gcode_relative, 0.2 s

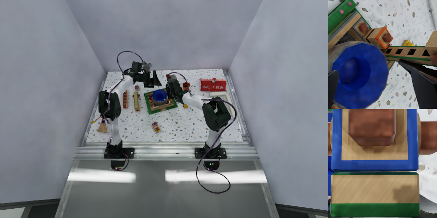R 414 -54 116, 77 24 -60, 30 -95 0, 31. L 461 56 162, 36 -72 -59, -37 -69 62, 85. Camera -208 -47 932, 51 5 -86, 1 -100 -5

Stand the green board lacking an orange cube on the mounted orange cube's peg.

T1 G91 G1 X-0.1 Y0.0 Z-0.3 A0.0 B0.0 C0.0 S0.0
T2 G91 G1 X0.0 Y0.0 Z0.0 A0.0 B0.0 C0.0 S85.8
